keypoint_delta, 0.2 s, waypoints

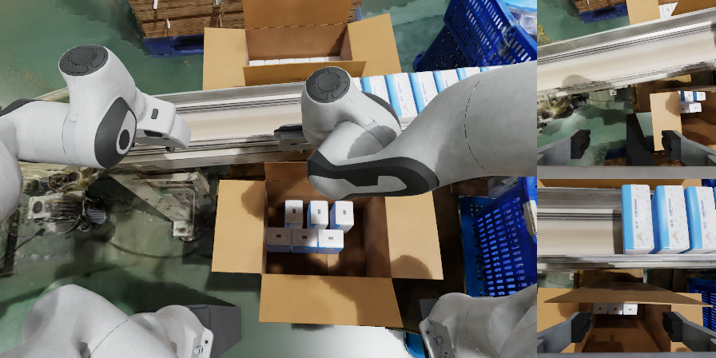R 104 758 357, 9 99 8, 100 -9 2, 77. L -279 695 340, 0 100 0, 99 0 -14, 77. Camera 906, -3 94 35, 100 3 0

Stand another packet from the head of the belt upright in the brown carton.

R493491649489500480499504484 L501500500504500499495500501
